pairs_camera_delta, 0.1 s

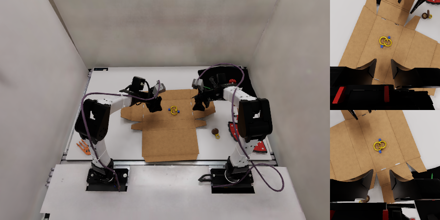R 171 -32 1021, -76 16 63, 32 -76 57, 49. L -34 -32 1031, 77 8 64, 38 74 -55, 49. Camera 946, -2 -54 -84

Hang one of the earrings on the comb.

R: position x=-34 y=-6 z=+6 rotation rx=+8.8 ry=-11.0 rz=-7.8 grip=-5 | L: position x=+18 y=-12 z=+6 rotation rx=+8.1 ry=+9.6 rz=+4.8 grip=-5
